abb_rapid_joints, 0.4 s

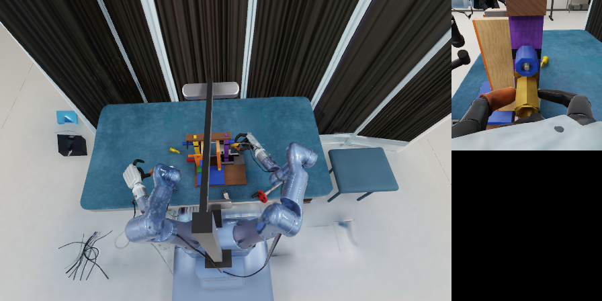R joints 68 -75 -15 -97 -46 69 53, 456 -99 191, 0 97 -24, 100 0 -1, 24, tips 3 102 110, -8 123 134, -13 79 74, -29 85 66, -47 88 59. L joints -83 -118 53 -118 -46 114 -90, 352 346 189, 69 -53 -50, 70 68 24, 50, tips 0 95 121, 14 141 136, 23 76 91, 36 82 75, 55 87 71. Camera -157 -29 1265, 47 -2 -88, -5 -100 -1
T_ROB_R: MoveAbsJ [67.8,-75.5,-15.3,-96.5,-45.8,68.9,52.7], vmax, fine, tool0;
T_ROB_R: g_MoveTo 23.5;
T_ROB_R: Set_thumb [3.0,101.8,109.6];
T_ROB_R: Set_index [-8.2,122.8,133.8];
T_ROB_R: Set_middle [-12.8,78.6,73.8];
T_ROB_R: Set_ring [-29.0,84.6,65.9];
T_ROB_R: Set_little [-46.6,87.6,58.9];
T_ROB_L: MoveAbsJ [-83.4,-118.4,53.2,-118.1,-46.2,113.7,-89.9], vmax, fine, tool0;
T_ROB_L: g_MoveTo 50.5;
T_ROB_L: Set_thumb [-0.4,95.3,121.5];
T_ROB_L: Set_index [14.1,140.7,135.8];
T_ROB_L: Set_middle [22.8,75.7,91.4];
T_ROB_L: Set_ring [36.4,81.6,75.5];
T_ROB_L: Set_little [54.8,87.4,71.4];

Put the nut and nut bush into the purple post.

T_ROB_R: MoveAbsJ [68.3,-76.6,-14.8,-96.3,-45.2,69.3,51.7], vmax, fine, tool0;
T_ROB_R: g_MoveTo 0.0;
T_ROB_R: Set_thumb [3.0,101.7,109.7];
T_ROB_R: Set_index [-8.2,122.7,133.7];
T_ROB_R: Set_ring [-28.9,84.6,65.8];
T_ROB_R: Set_little [-46.6,87.6,58.8];
T_ROB_L: g_MoveTo 56.8;
T_ROB_L: Set_thumb [-0.5,95.8,120.9];
T_ROB_L: Set_index [14.1,140.6,135.8];
